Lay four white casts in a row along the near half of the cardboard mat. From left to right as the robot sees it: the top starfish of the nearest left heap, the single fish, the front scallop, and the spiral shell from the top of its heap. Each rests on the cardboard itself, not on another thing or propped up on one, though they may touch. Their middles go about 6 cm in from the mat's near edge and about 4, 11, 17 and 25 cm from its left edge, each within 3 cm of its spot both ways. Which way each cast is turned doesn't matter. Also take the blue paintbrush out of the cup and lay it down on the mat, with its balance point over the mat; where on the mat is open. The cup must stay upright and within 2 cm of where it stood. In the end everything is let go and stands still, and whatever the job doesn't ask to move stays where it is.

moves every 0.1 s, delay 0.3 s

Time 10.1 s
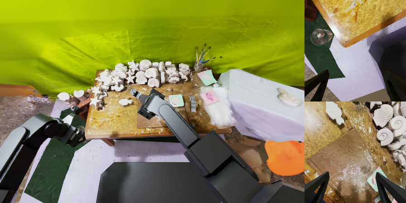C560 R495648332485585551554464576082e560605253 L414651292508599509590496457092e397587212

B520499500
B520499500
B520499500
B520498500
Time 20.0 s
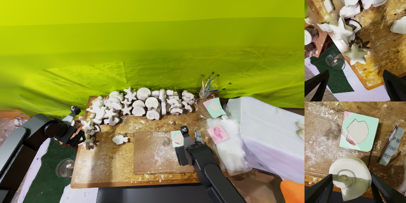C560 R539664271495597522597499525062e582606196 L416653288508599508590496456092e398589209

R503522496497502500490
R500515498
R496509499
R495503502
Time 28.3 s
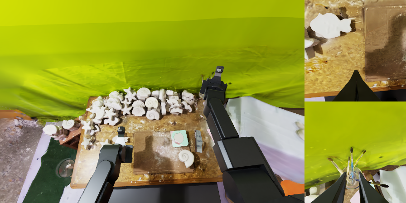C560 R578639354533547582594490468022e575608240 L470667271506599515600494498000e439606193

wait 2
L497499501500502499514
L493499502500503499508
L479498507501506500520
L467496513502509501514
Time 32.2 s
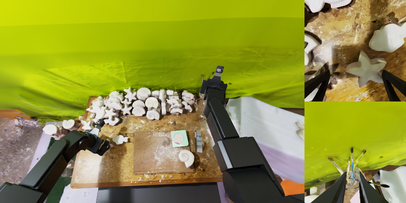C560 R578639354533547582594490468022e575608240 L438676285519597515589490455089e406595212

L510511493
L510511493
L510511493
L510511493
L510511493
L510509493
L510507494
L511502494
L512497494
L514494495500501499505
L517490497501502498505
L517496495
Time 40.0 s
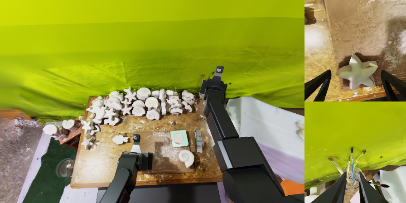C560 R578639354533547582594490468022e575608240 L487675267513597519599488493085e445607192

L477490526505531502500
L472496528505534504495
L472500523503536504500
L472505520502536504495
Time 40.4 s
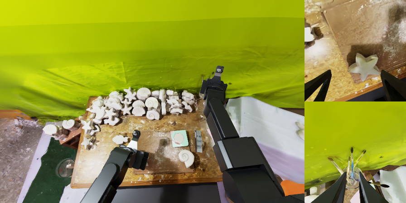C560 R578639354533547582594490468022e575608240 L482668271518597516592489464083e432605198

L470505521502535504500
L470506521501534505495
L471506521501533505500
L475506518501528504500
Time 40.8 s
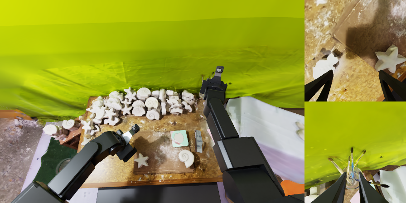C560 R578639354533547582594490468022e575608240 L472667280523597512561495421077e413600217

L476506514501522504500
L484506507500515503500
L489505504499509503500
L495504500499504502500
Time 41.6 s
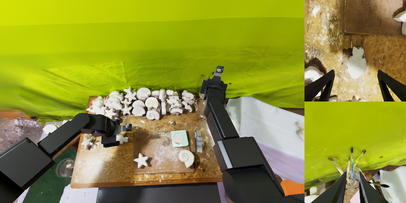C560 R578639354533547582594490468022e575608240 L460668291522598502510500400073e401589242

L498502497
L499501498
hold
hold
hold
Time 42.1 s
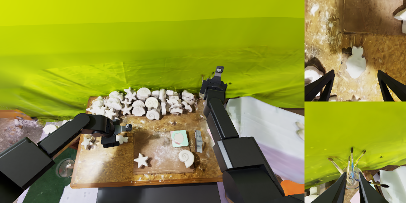C560 R578639354533547582594490468022e575608240 L460668291521598502509500400073e401589242

L500503499
L500506499
L500512499
L501516499500501500500
L502520498
L505522500
L508519503
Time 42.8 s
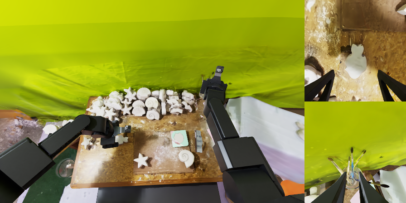C560 R578639354533547582594490468022e575608240 L458672290520598502509501400073e402589242

L509516503
L507510504
L507507503
L508502504
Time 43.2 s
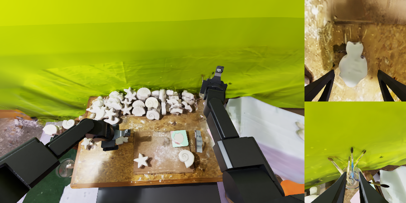C560 R578639354533547582594490468022e575608240 L456680289519598502508500400073e404590243

L510500504
L510498504
L510498504
L510498504
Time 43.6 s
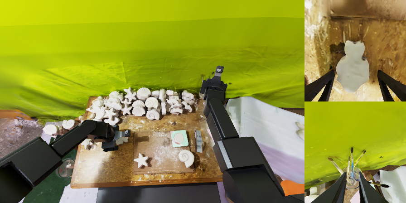C560 R578639354533547582594490468022e575608240 L456683289519598501508500400073e405591244

L510498504
L508499503
L504499502
hold
hold
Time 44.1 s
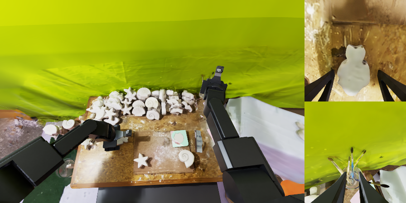C560 R578639354533547582594490468022e575608240 L458683290520598502508500400073e406591244

hold
L500500500500500500460
L500500500500500500460
L501500500500500499460
L500500500500500500460
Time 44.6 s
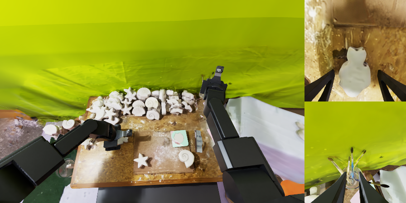C560 R578639354533547582594490468022e575608240 L458682290520598502508500400066e406591245

L499500500500500500460
L500500500500500500460
L500496500
L500492500
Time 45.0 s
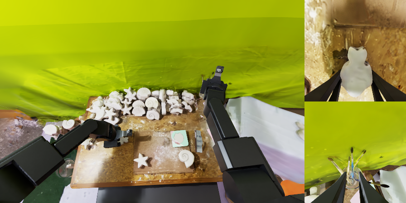C560 R578639354533547582594490468022e575608240 L458682290520598502508500400047e406591245

L501483501
L501474500501499499490
L506470499502494499490
L505471493501489500490
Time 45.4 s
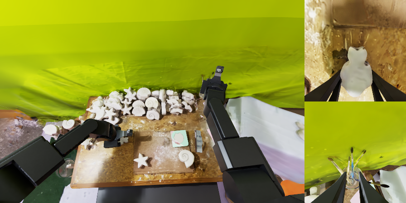C560 R578639354533547582594490468022e575608240 L459681290520598501508499400047e406591244

L520479483501481498490
L530484481502475498490
L544490474500470497490
L556491473501466495490
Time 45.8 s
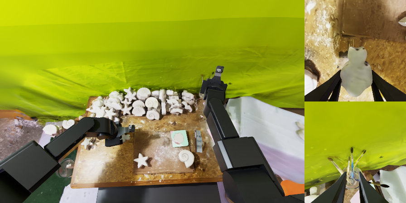C560 R578639354533547582594490468022e575608240 L462671290518598504521500402047e406593238

L556491473501465495490
L549492473500464496490
L547493476501463497490
L548494474500464497490
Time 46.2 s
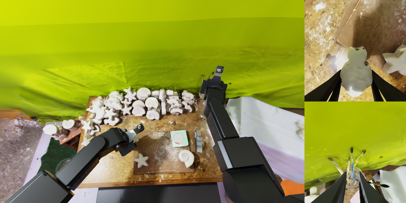C560 R578639354533547582594490468022e575608240 L476669282513598514563502422047e418602220

L545497474499467496490
L539501476499470497490
Re500500500 L518505483498484499490e528498486
Re500500500 L504507487496496499490e498500501
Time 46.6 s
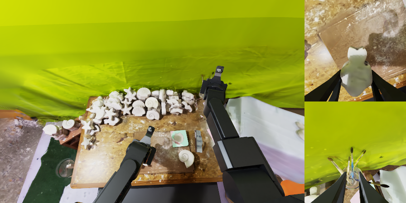C560 R578639354533547582594490468022e575608240 L495666273506597522593502464047e443609202

L496512491499496503490
Re500500500 L497510496500495502490e495501506
Re500500500 L502506495e492502509
Re500500500 Le487502512
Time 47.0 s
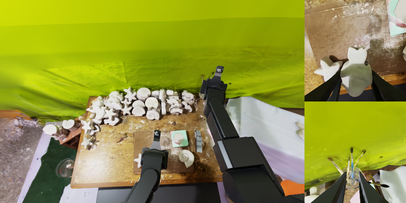C560 R578639354533547582594490468022e575608240 L504667268504598522599498487047e457609196

L499509498501496502490
L498521495500496502490
L500530491497499501490
L500527494e498502510
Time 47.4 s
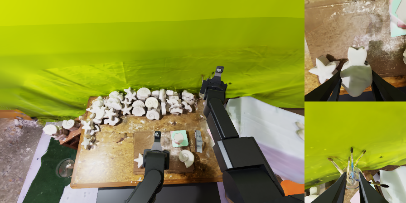C560 R578639354533547582594490468022e575608240 L505668268504597522600498492047e456610199

L496523499e495503513
L494515502
L494512497
L494508496
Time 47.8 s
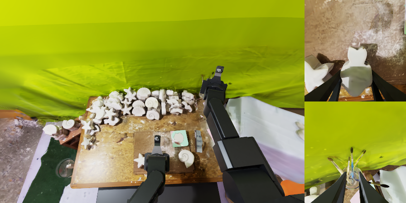C560 R578639354533547582594490468022e575608240 L507677266503598521600498495047e457610200

L494505497
L495502499
L495502499
L495502499
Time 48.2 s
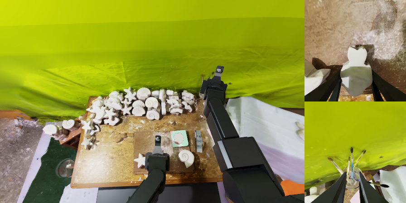C560 R578639354533547582594490468022e575608240 L507680267503598521600499494047e457611203

L495502499
L495502499
L495502499
L496501499
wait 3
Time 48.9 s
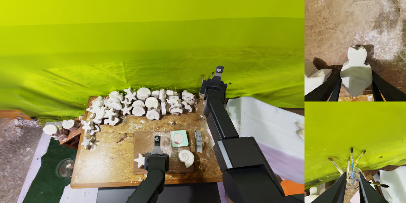C560 R578639354533547582594490468022e575608240 L506680266502598521600499494047e457611203

L500500500500500500514
L500500500500500500512
L500500500500500500511
hold
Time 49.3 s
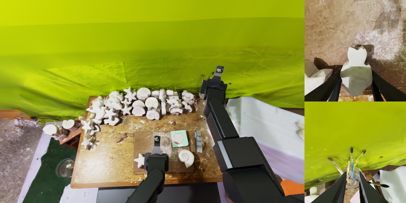C560 R578639354533547582594490468022e575608240 L506680266502598521600499494047e456611203

hold
hold
hold
L500496500
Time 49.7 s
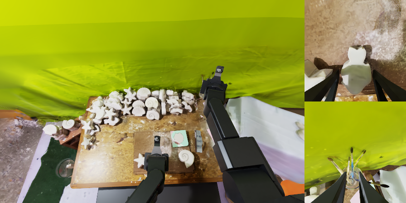C560 R578639354533547582594490468022e575608240 L506680266502598521600499494057e456611203

L500491500
L499479502
L500468506502499500500
L499462515503496499505e493501507
L497461523503493499505e494502515
L489464544506491500509
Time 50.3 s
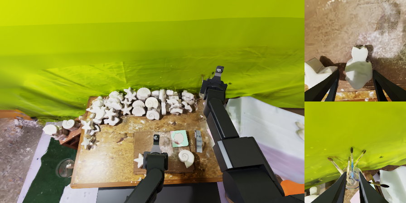C560 R578639354533547582594490468022e575608240 L505676267501598520600500495057e455611203

L485465562508487500507
L482470568506483500512
L481473570506481500509
L485475569506481500512
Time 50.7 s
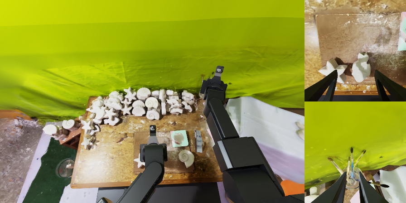C560 R578639354533547582594490468022e575608240 L501664276498598521600501505064e454611209

L483479565504482500508e510496556
L483486556502484500510e505493552
L485491552502488501506
L488504535501491500505
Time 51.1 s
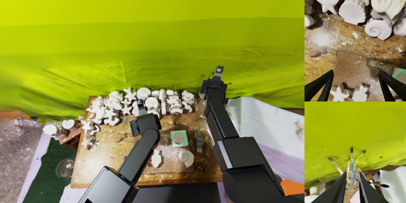C560 R578639354533547582594490468022e575608240 L492654302491596527595501531078e457612226

L495513523500494499500
L500520511499497499500e502496515
L501524506e499496513
L498519507
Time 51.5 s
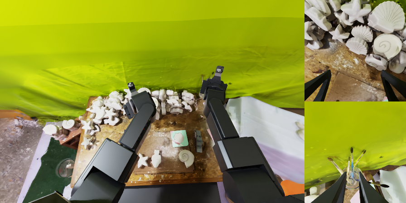C560 R578639354533547582594490468022e575608240 L485651321485594530589500545086e458609242

L497518504
L498513503
L499507503
L502502503e497497509
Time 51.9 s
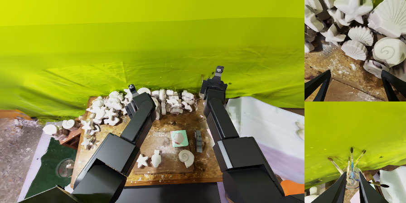C560 R578639354533547582594490468022e575608240 L485659324487595529588498547086e459608245

L502500502e497498508
L499497504
L499498503
L500498502
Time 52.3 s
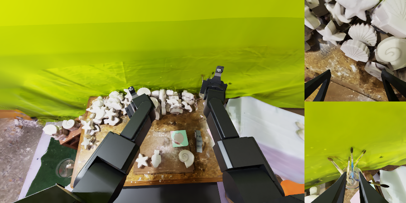C560 R578639354533547582594490468022e575608240 L485663324488595527588498548086e459608246

L500498502
L500499502
hold
hold
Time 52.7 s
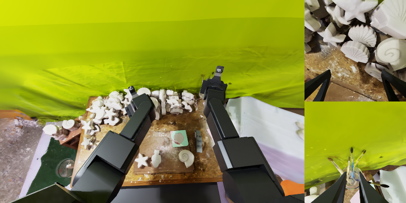C560 R578639354533547582594490468022e575608240 L485662325487595528588498548086e458608247

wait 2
L499501500
L498502501499501501500
L496506502499502501500
L494508504500503500500
L493513503499502500500e490498506
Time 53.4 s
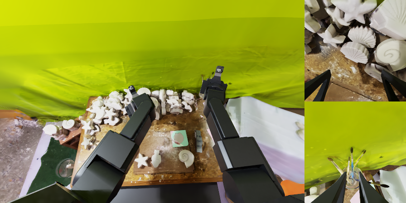C560 R578639354533547582594490468022e575608240 L485662325486595528588499547086e458608248

L492516503499501500500e491497508
L492517505
L496519504
L498520502
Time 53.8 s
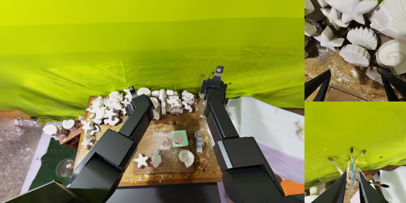C560 R578639354533547582594490468022e575608240 L483666327487595528590499544086e456607249

L498520502
L501516502
L505514501498499498500
L506511499498499498500e502497508
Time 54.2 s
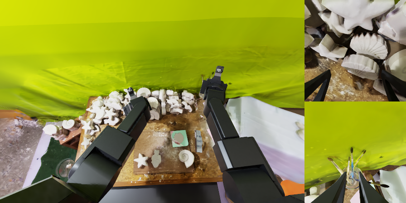C560 R578639354533547582594490468022e575608240 L479673329485594530591501542086e455606252

L505508498498498498500e500497506
L503503500
L505501499
L505500498
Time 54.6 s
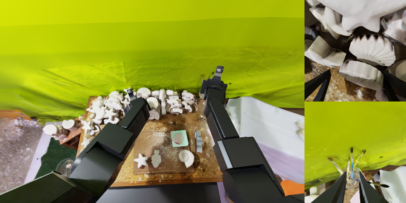C560 R578639354533547582594490468022e575608240 L479678330486595528590500543086e456605255

L506500499
L506500499
L504500499
L502500499
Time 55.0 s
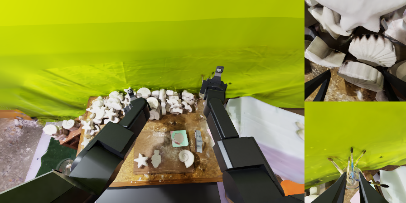C560 R578639354533547582594490468022e575608240 L479678330485595528590501543086e456604256

L502500499
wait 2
L500500499500500500460
L500500500500500500460
L500500500500500500460
L500500500500500500460
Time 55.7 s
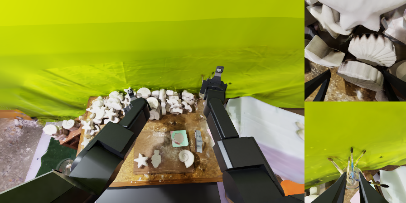C560 R578639354533547582594490468022e575608240 L479678330486595528590501543080e456604256

L500500500500500500460
L500496500
L500493500
L501482503
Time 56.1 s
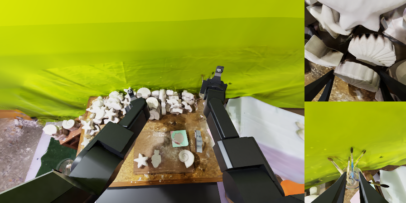C560 R578639354533547582594490468022e575608240 L479678330486595528590501543073e456604256

L501474502
L500467501503502500490
L497463500503503500490
L504467491503508500490e476500494
